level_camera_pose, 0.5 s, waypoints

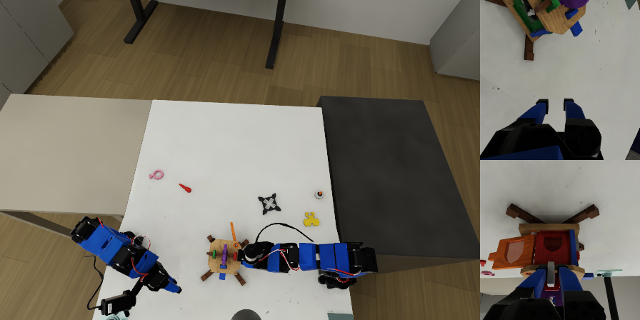R 32 727 80, -66 75 5, -8 -1 -100, 15. L -145 695 19, 54 79 -30, 57 -60 -56, 21. Camera 824, 2 88 47, 100 -2 0
R508682270434575505492499400015 L464674255554579470557440444021

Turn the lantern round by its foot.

R516675270433574505492499400014 L477693259513599495565488425021
